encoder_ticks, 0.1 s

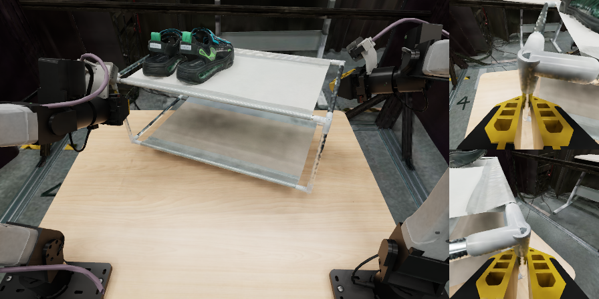R joints -14 101 69 -21 -55 -44, 434 -279 170, 54 72 -44, 79 -62 -4, 7. L joints -9 68 33 5 1 -3, 361 253 156, 86 -14 -50, -14 -99 5, 8. Camera -163 -26 548, 69 4 -72, 3 -100 -2
1884,3196,2835,1811,1418,1542,7,1946,2823,2428,2100,2058,2014,8

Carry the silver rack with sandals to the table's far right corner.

1854,3308,2981,1699,1316,1412,0,1764,2750,2392,2056,1782,1897,0
